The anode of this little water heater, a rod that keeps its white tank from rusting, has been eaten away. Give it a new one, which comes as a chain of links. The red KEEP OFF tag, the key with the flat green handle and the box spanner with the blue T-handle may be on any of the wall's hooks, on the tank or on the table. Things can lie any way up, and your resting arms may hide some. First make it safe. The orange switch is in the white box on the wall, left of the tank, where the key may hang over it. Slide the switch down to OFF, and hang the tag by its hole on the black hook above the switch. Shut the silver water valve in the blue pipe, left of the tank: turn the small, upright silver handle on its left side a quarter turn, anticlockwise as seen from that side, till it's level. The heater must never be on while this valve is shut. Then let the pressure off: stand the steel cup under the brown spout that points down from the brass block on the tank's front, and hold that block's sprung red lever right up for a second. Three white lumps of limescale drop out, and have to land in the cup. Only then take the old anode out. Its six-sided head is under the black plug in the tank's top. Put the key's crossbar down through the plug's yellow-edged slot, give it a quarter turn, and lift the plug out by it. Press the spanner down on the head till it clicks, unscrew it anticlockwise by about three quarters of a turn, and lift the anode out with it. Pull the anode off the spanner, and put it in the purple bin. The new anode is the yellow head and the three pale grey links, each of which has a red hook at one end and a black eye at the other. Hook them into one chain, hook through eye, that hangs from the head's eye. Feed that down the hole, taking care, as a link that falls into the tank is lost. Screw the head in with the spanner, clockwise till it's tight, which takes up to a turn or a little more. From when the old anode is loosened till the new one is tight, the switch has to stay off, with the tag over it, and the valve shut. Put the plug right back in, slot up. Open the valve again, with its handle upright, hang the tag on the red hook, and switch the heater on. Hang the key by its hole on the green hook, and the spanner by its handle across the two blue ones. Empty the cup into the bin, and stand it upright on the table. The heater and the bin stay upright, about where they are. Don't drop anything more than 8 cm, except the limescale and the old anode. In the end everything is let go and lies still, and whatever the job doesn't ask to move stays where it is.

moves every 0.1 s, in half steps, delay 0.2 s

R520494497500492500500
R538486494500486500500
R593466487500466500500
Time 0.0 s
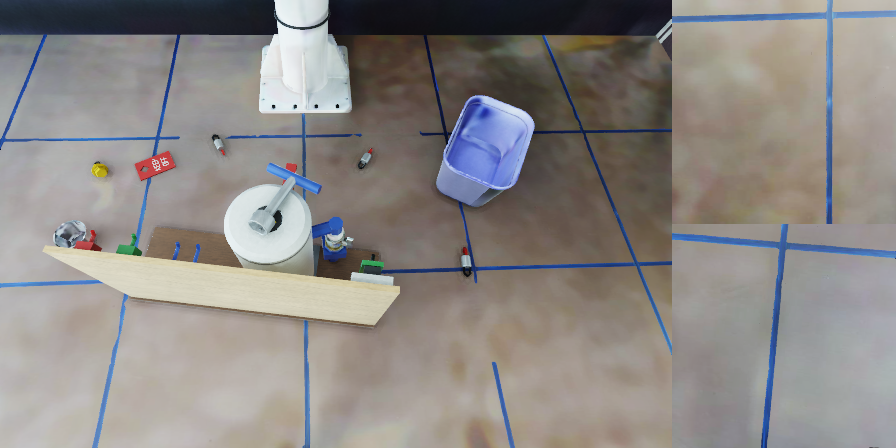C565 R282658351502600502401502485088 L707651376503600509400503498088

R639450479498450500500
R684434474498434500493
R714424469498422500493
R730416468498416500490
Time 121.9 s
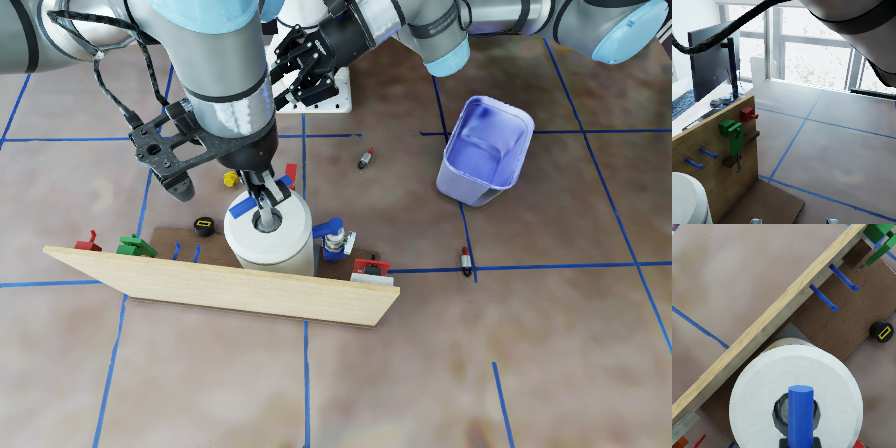C565 R481616311499600499424500565016 L480613357420547463458500591046

R498498500500330500490
R498498500500370500490
R496500500500412500490
R496500500500450500490
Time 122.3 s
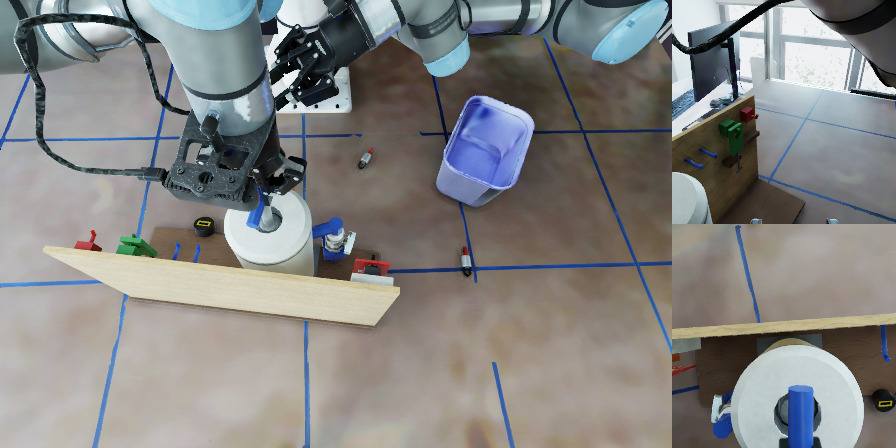C565 R481616311500600498400500500016 L480613357420547463458500591046

R496500500500476500490
R494500500500490500490
R494500500
R494500500
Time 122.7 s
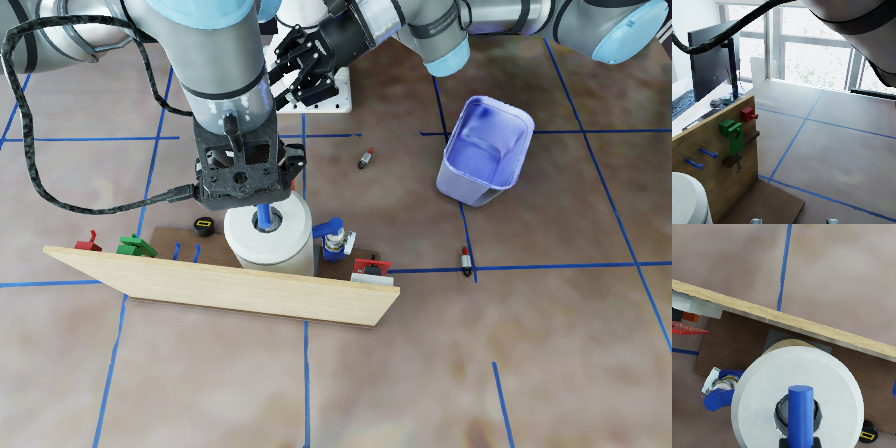C565 R481616311501600498402500480016 L480613357420547463458500591046

R494500500
R494500500
R494500500
R496500500
R496500500
R494486500
R492472500
R492428500
R494386500
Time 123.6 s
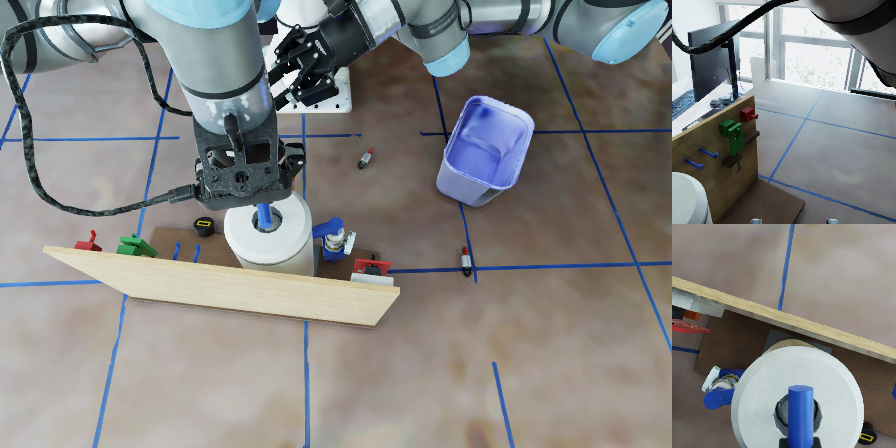C565 R481616311501600499402500479016 L480613357420547463458500591046

R496336498
R498304500
R498280500
R498268502
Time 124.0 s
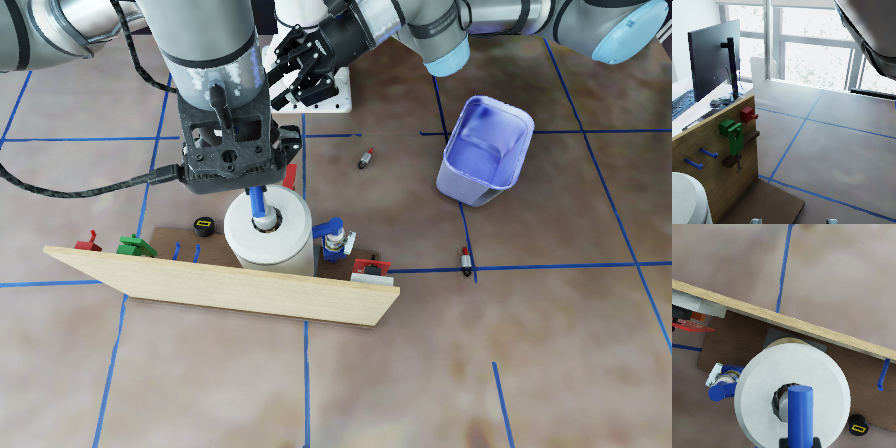C565 R480602311500600499402500479016 L480613357420547463458500591046

R498260502
R498260502
R481284515
R467310526
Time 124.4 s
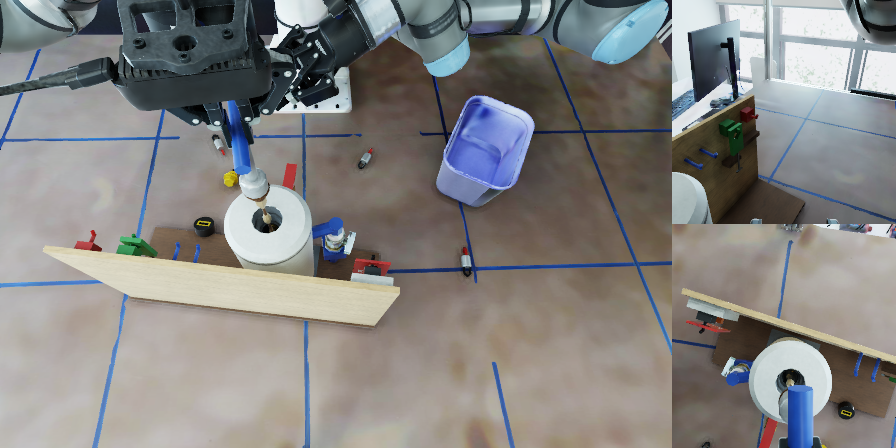C565 R480575311500600499402500479016 L480613357420547463458500591046

R427376558
R391434584
R362482607 L492498494
R344516618 L485496487
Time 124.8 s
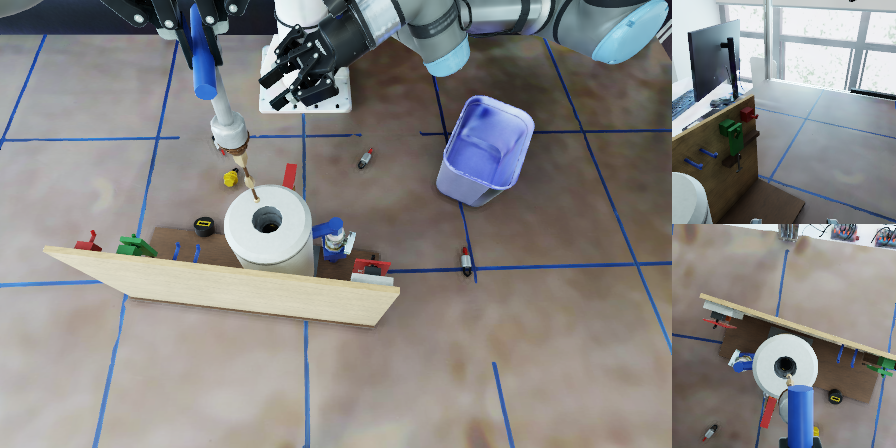C565 R475554315501600499402500479016 L480613357420547463458500591046

R348546614 L462492470
R358568605 L442490453
R392600580 L425488440
R423628558 L413484431
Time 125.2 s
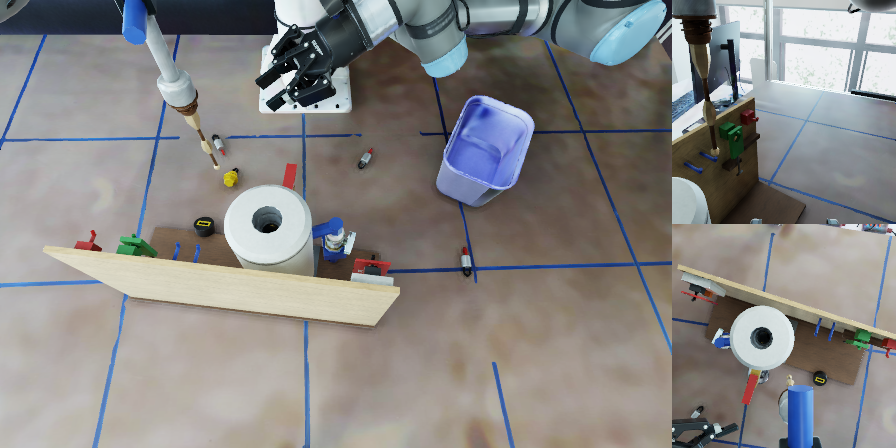C565 R458557328501600499402500479016 L477612354420547463458500591046

R454642538 L417486434
R473644523 L423486438
R485620513 L440490451
R492594508 L454492464
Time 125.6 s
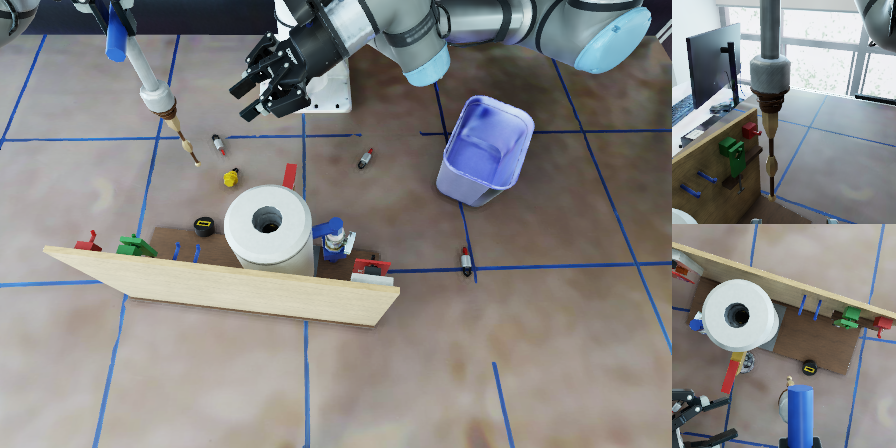C565 R449573335501600499402500479016 L467610347420547463458500591046

R496560504 L471496476
R498536504 L483498485
R498518502 L490500491
R498508502 L496500496
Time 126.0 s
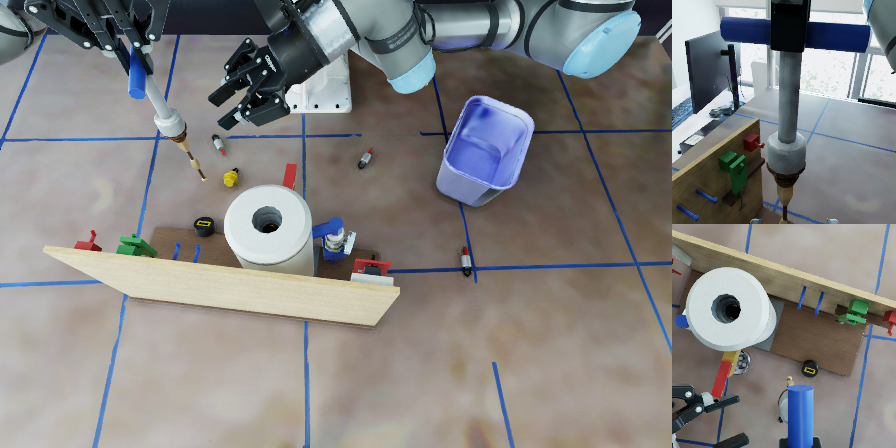C565 R448583335501600499402500479016 L462609343420547463458500591046

hold
hold
hold
hold
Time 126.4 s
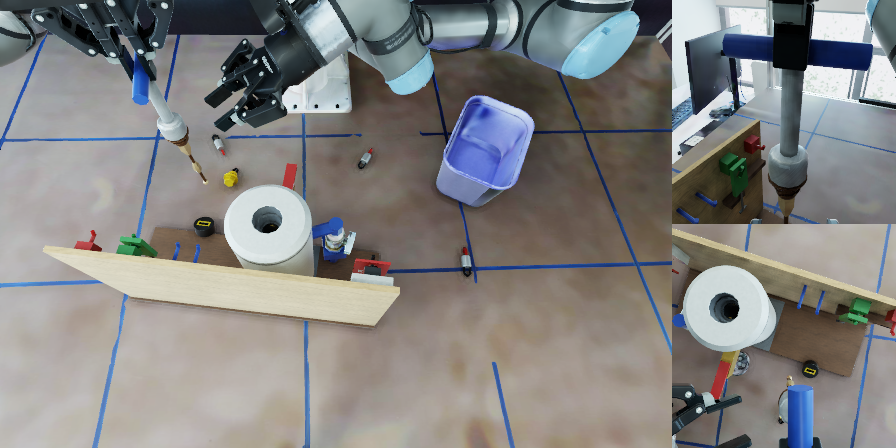C565 R448584335501600498402500479016 L462609342420547463458500591046

L481512489
L461524480
L438538469
L420548460
L420548462
L424544466
L441534475
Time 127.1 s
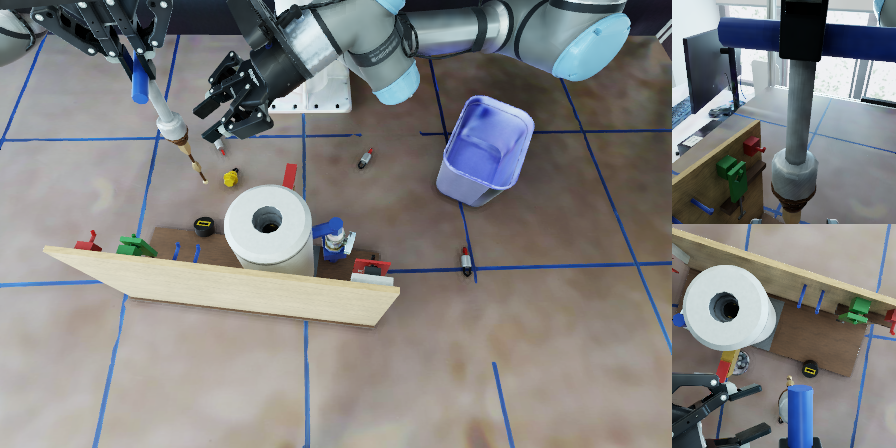C565 R448584336501600498402500479016 L454614338420547463458499591046

L455526482
L470518490
L480512495
L488506499
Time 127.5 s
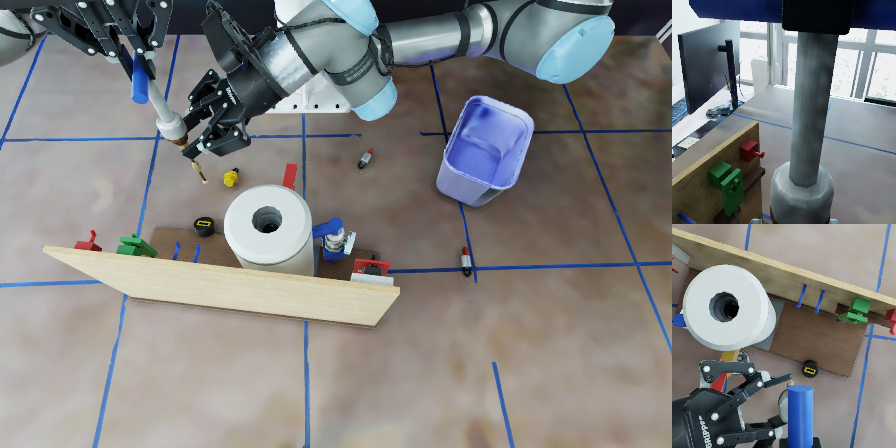C565 R448584336501600498402500479016 L448618334420547463458499591046

L494504502
L496502502498500500460
L498502502498500500460
L498500502500500500460
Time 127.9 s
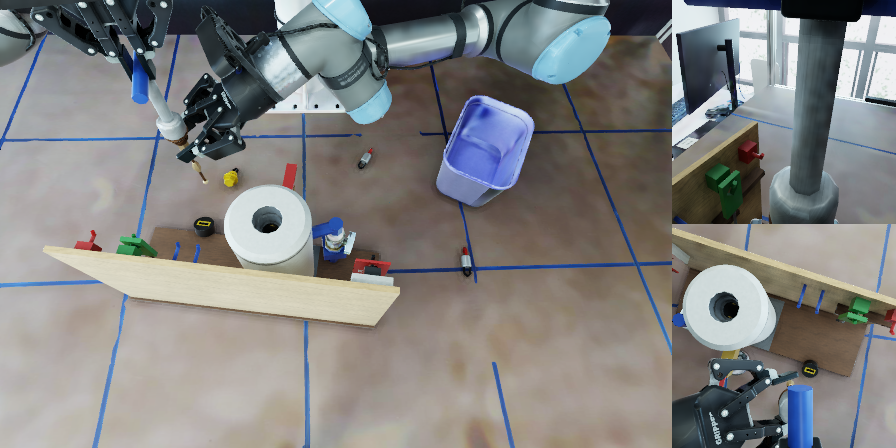C565 R448584336501600498402500479016 L447618334420547463458500591046

hold
L498500502500500500464
L498500502500502500475
L498500502500502500476
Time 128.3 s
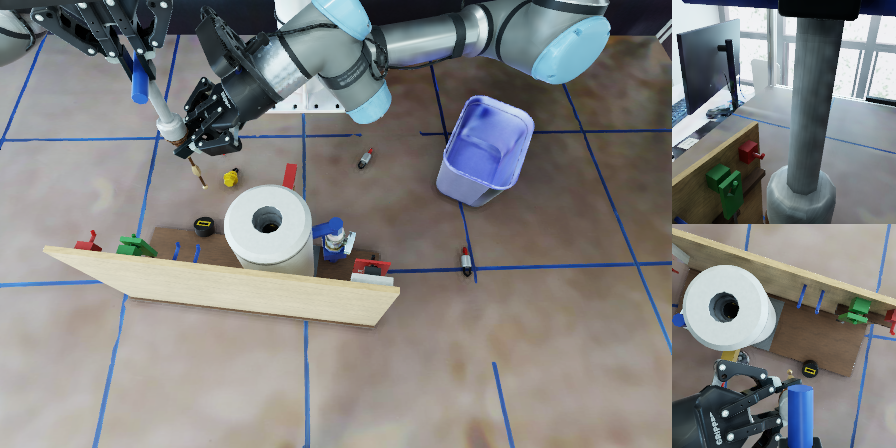C565 R448584336501600498402500479016 L446618334420547463458500591025

L498500502500502500476
hold
hold
hold
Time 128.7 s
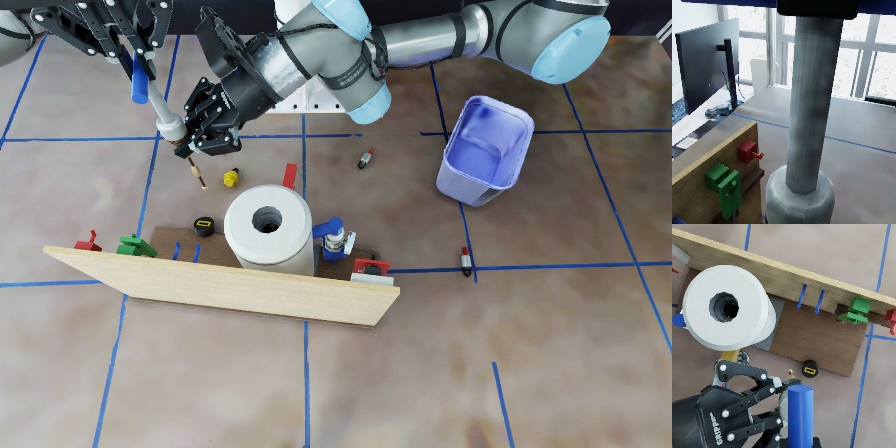C565 R448584336501600498402500479016 L446619334420547464458500591025

R500490500
R500478500
R500462500
R502450500
R502442500
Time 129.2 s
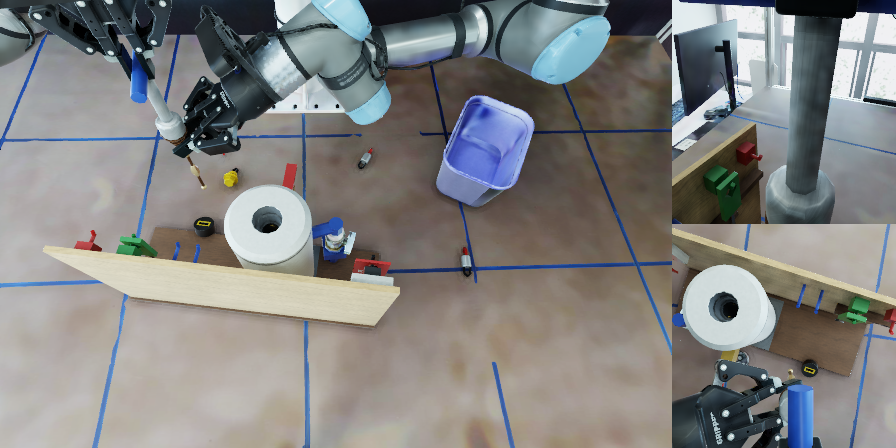C565 R448583336501600499402500479016 L446618334420547464459500591025

R502440500
R500452500
R500468500
R500482500
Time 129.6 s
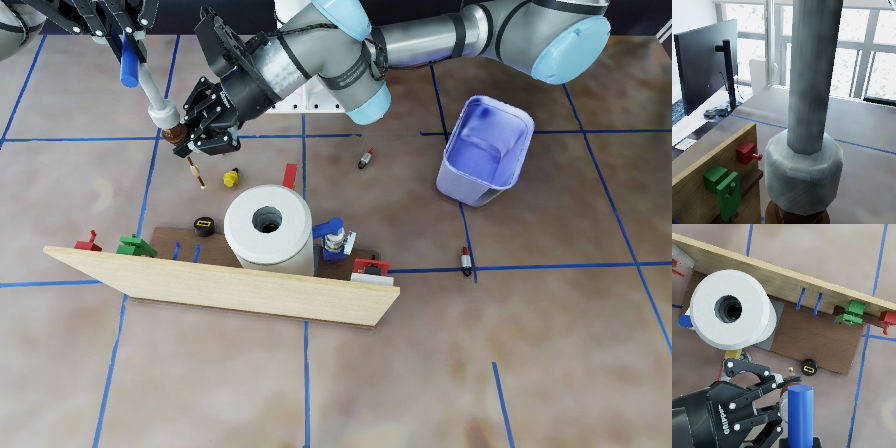C565 R448576335501600498402500479016 L446618334420547464459500591025

R500490500
R500496500
hold
hold
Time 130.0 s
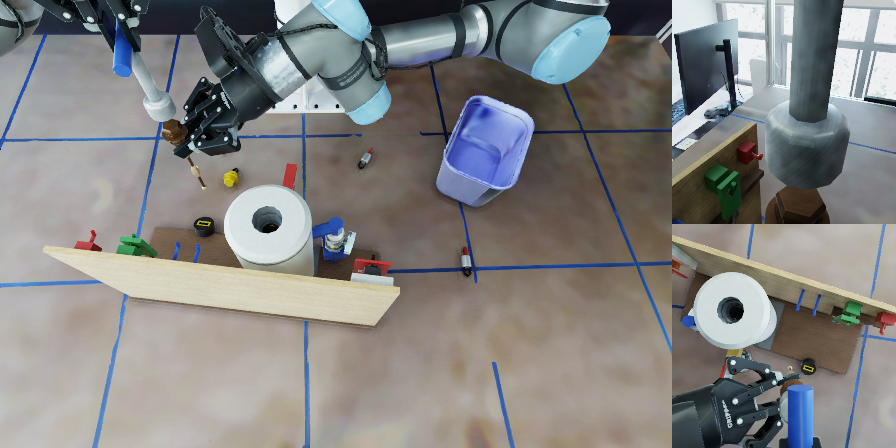C565 R448574335501600498402500479016 L446619334420547464459500591025

hold
L519498513
L541498526
L589500555
L632500579
L671502595502498496490
L699504603502496494490
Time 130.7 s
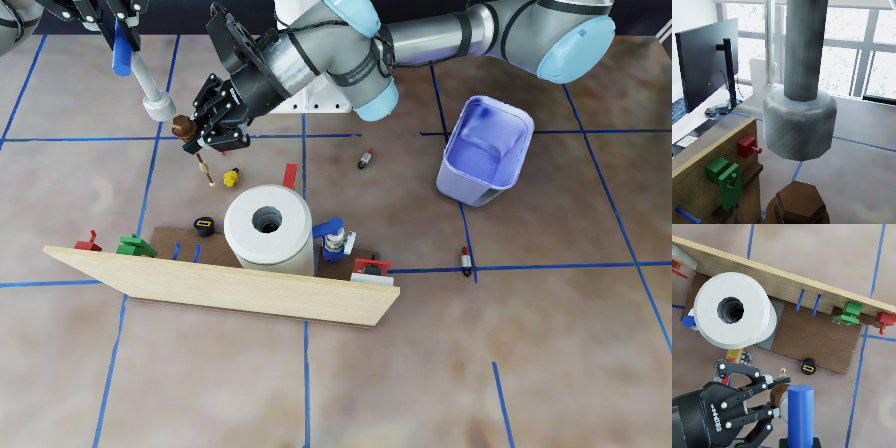C565 R448574335501600498402500479016 L453619338420547464459500591025

L719510600507492488490
L731514592509490484490
L742518585513486481490
L748520579515486477490
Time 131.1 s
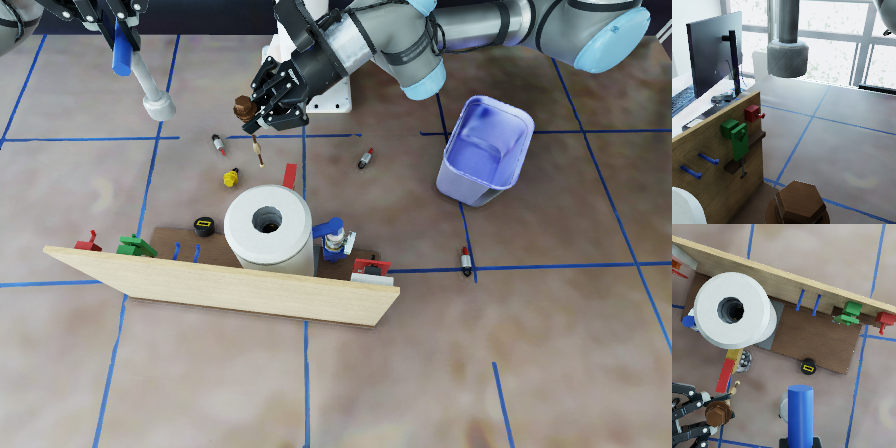C565 R448574335501600498402500479016 L477620350422550463457500590025

L753522573515484475490
L755522571517484473490
L755524569517484473490
L755524569517482473490
